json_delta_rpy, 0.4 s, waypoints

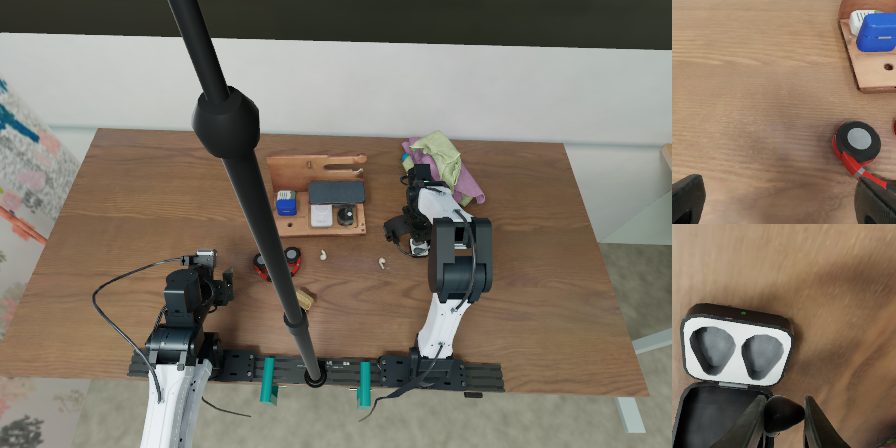R 369 -265 58, 14 -17 -98, 95 31 8, 17. L 194 253 145, 83 1 -56, 1 -100 0, 72. Camera -152 -36 1001, 49 0 -87, 3 -100 1

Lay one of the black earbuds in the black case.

{"right": {"position": {"x": -2.7, "y": 2.1, "z": -1.4}, "rotation": {"roll": 0.6, "pitch": 0.4, "yaw": 1.0}, "grip": 0.14}, "left": {"position": {"x": -0.1, "y": -0.1, "z": 0.0}, "grip": 0.80}}
